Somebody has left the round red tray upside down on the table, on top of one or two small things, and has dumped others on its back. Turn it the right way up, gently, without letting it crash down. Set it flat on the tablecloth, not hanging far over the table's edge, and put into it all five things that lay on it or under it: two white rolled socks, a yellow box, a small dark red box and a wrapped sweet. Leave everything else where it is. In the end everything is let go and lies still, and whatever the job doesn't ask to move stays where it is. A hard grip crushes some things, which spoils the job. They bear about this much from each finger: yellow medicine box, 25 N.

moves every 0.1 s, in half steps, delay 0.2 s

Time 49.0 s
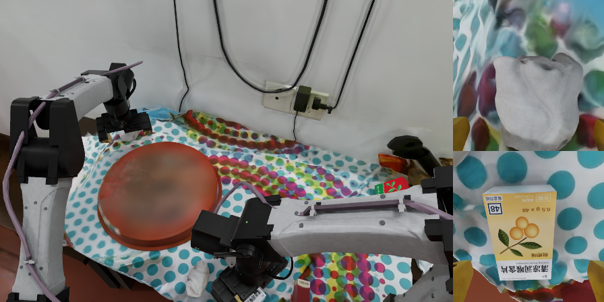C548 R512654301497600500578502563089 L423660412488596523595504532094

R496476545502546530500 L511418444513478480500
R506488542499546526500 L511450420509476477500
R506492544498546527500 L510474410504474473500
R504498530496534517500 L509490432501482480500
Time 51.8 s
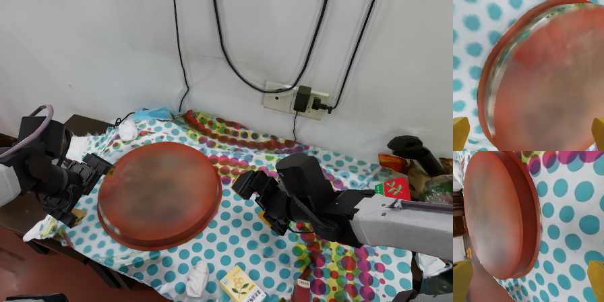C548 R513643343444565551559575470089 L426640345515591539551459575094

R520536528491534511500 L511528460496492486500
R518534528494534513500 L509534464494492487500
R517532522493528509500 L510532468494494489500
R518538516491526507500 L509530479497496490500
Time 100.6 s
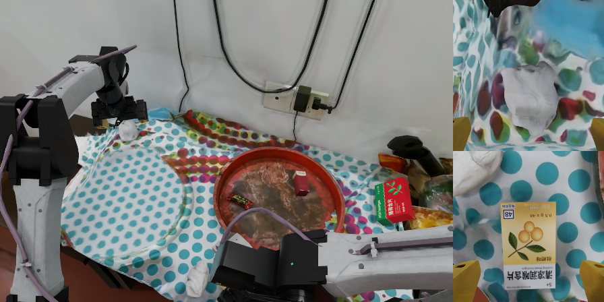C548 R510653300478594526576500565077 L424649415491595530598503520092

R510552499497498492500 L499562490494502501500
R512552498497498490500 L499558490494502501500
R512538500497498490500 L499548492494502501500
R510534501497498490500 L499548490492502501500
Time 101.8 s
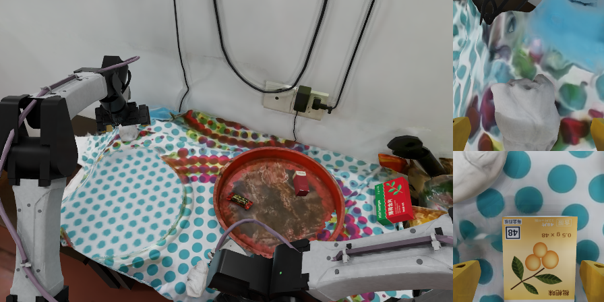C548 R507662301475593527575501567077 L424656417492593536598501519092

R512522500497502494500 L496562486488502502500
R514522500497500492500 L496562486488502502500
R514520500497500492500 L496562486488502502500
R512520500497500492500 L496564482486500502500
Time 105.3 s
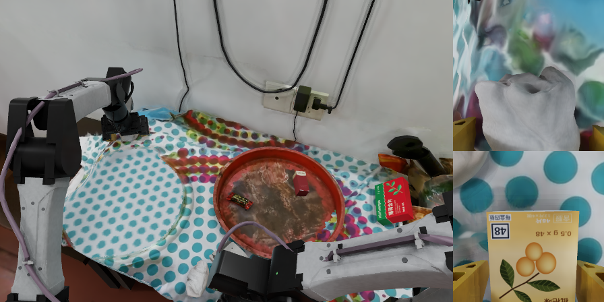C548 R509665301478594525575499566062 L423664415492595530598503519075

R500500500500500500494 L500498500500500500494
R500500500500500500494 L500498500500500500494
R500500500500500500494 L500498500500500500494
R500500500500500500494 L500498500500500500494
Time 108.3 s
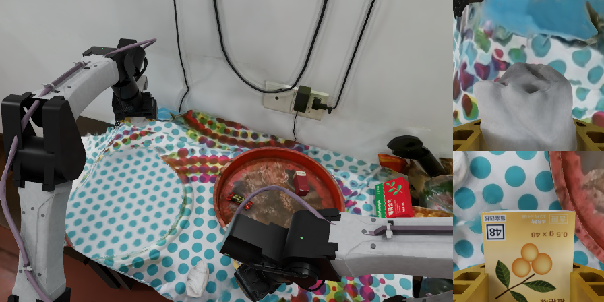C548 R517649306484595525580498560045 L439642410496595531600503504051

R514464530503498508500 L564478463500514500500
R523466539503500506500 L571482456500516500500
R525470539503500506500 L584484450500518500500
R527474539505498505500 L588484452500518500500
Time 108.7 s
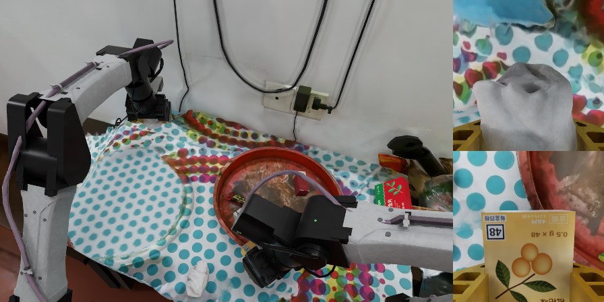C548 R521646311483595526582499558045 L450640406499595531600503496051

R529476538505498505500 L585484454502516498500
R533480536503496504500 L581486455502514498500
R535486534502496502500 L579486455500514498500
R535488532502496502500 L581486457502514498500
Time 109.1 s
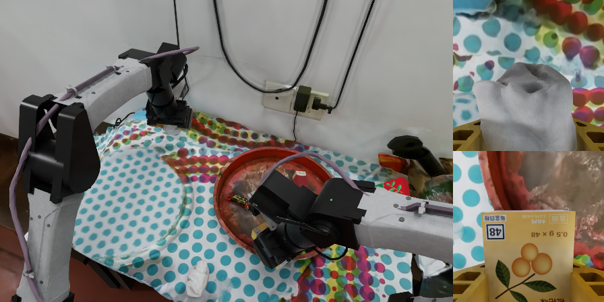C548 R527644319483595528585500553045 L465639400502595531599503484051

R536490529 L581488457502514498500
R536492531502496502500 L581490457502512498500
R535494532 L581490459502512500500
R533496532503496504500 L582492463502512500500
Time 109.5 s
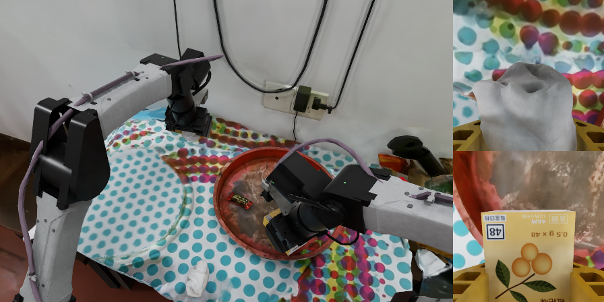C548 R533644325484595528587499550045 L478639394506595530597502474051

R533498532503496504500 L582496467502514500500
R533502532500496502500 L581508469502512500500
R531508532500496502500 L578528465499512504500
R531514532500496502500 L578540463497514504500
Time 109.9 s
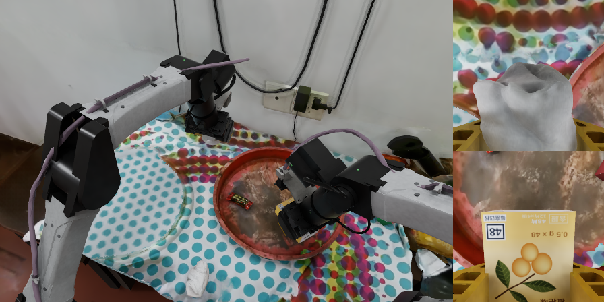C548 R541644332485594529588499547045 L493635387511594531594501465051

R530518530500496502500 L580540465497514504500
R526528525500496500500 L576544468499514504500
R521536521500496500500 L575550470499514504500
R521542519498496500500 L574556468499516504500
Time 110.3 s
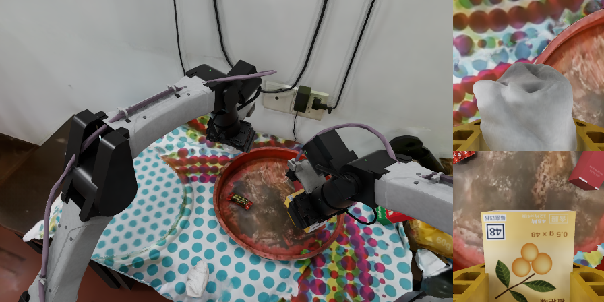C548 R547647338486594531590500543045 L506638382514594530590501456051

R513528510 L552546481499510504500
R506530503 L541556486501510504500
R500532502500494502500 L531564492500508502500
R502538500 L525572491501508504500
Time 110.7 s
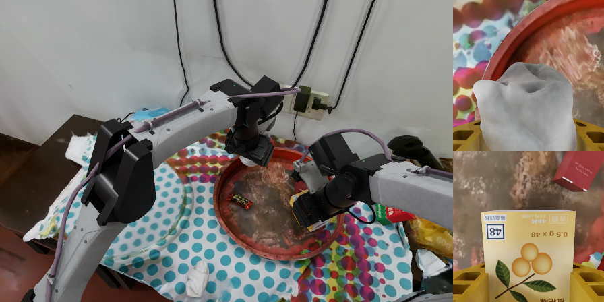C548 R551653342487594530591499542045 L516644377515595528586501449051

R501534496 L511588480495508509500
R497526496 L503590479493506511500
R497520496 L498582482491504511500
R497516496 L496570484493502509500
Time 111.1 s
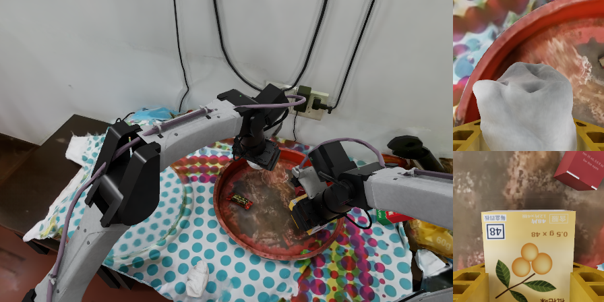C548 R551659342486594530591500542045 L521649378519593531584500446051

R498512498 L496562486495502507500
R496510499 L496560484495502509500
R496510499 L496556484493502509500
R496508497 L496554486495502507500
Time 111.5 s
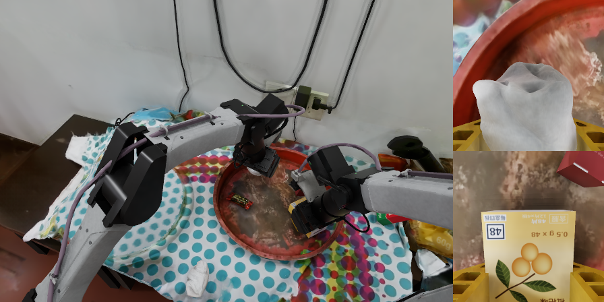C548 R552662342486594530591500542045 L521654377518594530584501446051

R496508499 L496556486495502507500
R496506499 L496556484495502509500
R496504499 L496550484495502509500
R496502497 L496546484495502509500
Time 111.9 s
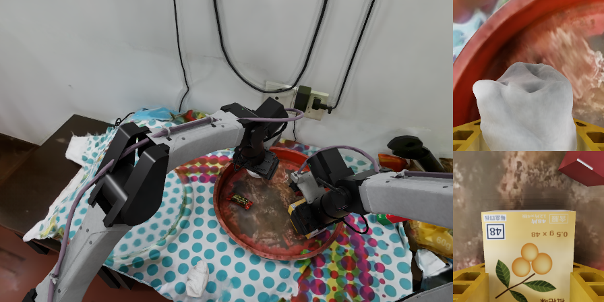C548 R552664342486594530591500542045 L521657377518594530584501446051

R496500499 L494546485493502509500
R496498499 L494544485493502509500
R496498499 L494544485495502509500
R496498499 L496540484495502507500
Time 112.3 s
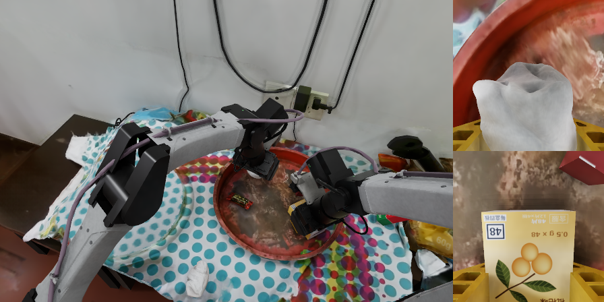C548 R552664342486594530591500542045 L521657377518594530584501446051

L496534486495502507500
L497522492
L498510498
hold
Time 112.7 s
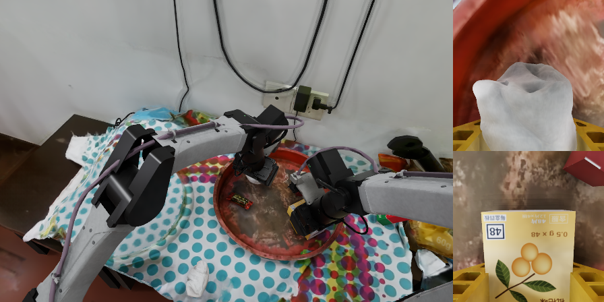C548 R551664342485594530590500544045 L521662376516595527584502445051

hold
hold
R500496500500500500536 L498496500500500500529
R500494500500500500536 L498492500502500500529
R502472498502500500519 L498474498502500500515
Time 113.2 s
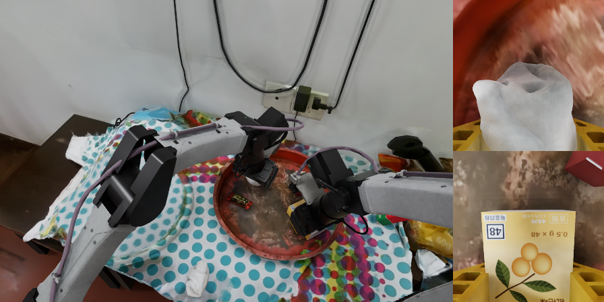C548 R551664342485594530590500544053 L521663375515595527583502445058

R503450496 L495454495
R477414493500510500500 L495408495
R451388498500518502500 L500362498505500495500
R426402502504526501500 L500342512513500488500
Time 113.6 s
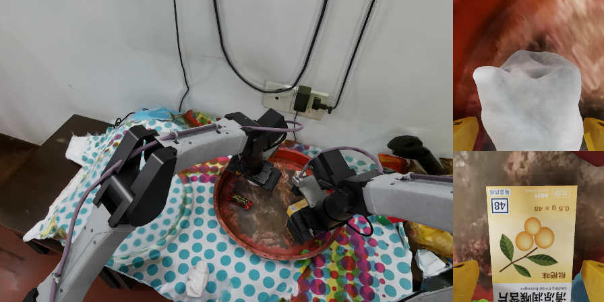C548 R552662337487596525590501544079 L518664373512596524583503445080

R421430496504534501500 L495346525516500482500
R423456484498538500500 L475366522512500486500
R451472494500534500500 L480396519511500488500
R449478495500534500500 L463414527510498487500
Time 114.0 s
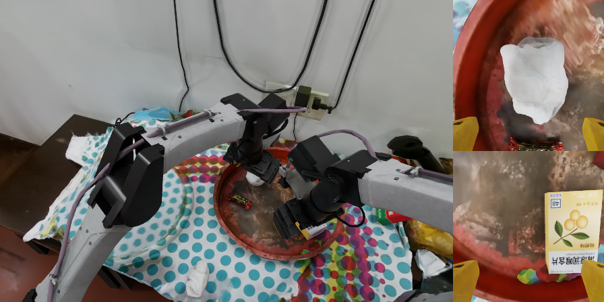C548 R541649333488597522592502539079 L516651372510597523583504444080

R440480488497532496500 L445422528510498487500
R423478480496532499500 L429428524509498489500
R418480479498534498500 L428434522507498489500
R418482477498536498500 L438444518505500489500
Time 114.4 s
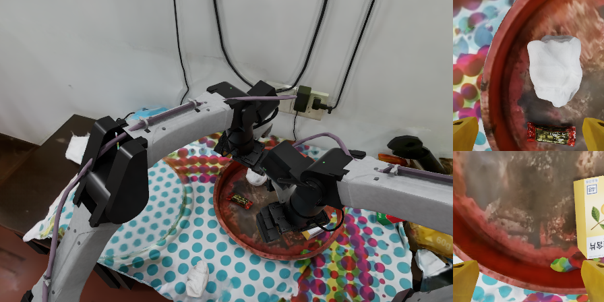C548 R532648328492598518596503529079 L510644374511596525583505444080

R416484477498536498500 L447452513505502491500
R416486477498538500500 L457456510505502491500
R416486475498538500500 L465456509505502491500
R416488473496536501500 L469454510507502489500
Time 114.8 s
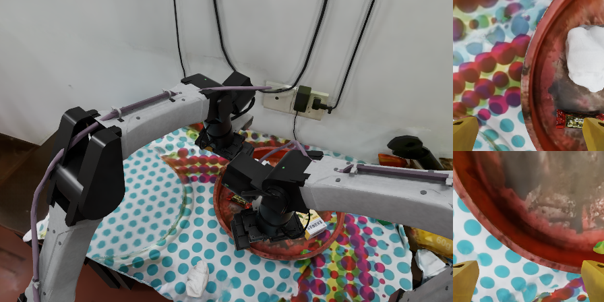C548 R519647321496599513598502517079 L499642377511596525584505445080

R413492471496536501500 L475456509507502489500
R411494470494534501500 L477456509507500489500
R411496466494534501500 L483458508505500489500
R415498465492534501500 L487458506505500489500
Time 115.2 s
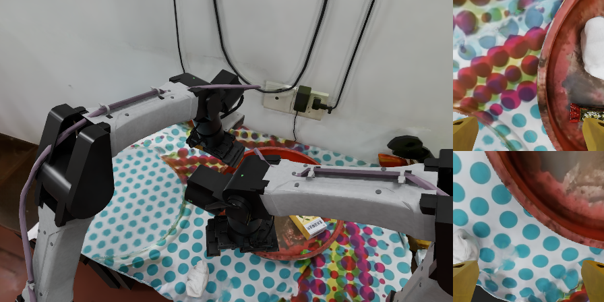C548 R507646316499600509600500504079 L494642377511596525583505445080

R423500468492532501500 L489460506507500489500
R434500473494528501500 L491460505507500489500
R455498484498522500500 L493458505507500491500
R462500485498518500500 L495458507507500491500
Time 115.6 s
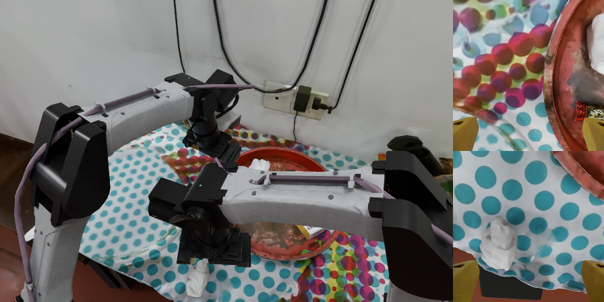C548 R495647310501600504600499491079 L492642378511596525583504444080

R464502487498516500500 L497460506507498489500
R462506485498514500500 L497460506507498489500
R470506486498512498500 L495460505505498491500
R477506491498510498500 L497460506505498491500
